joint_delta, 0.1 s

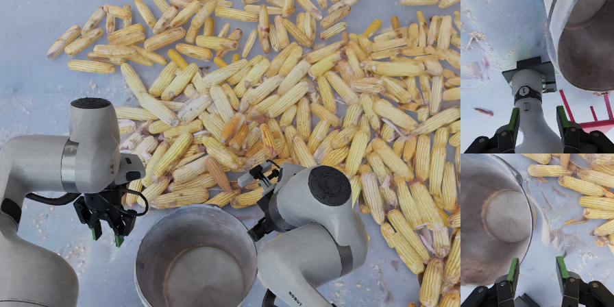R joints 42 -32 -13 -145 2 126 -14, 369 -105 453, 10 23 -97, 71 -70 -9, 47. L joints 40 -31 -44 -130 -17 78 20, 294 246 458, -47 3 -88, -17 -98 6, 47. Camera 75 -60 1332, 47 6 -88, 12 -99 0

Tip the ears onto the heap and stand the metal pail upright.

R489482501507480463498499 L500502515514512471520501
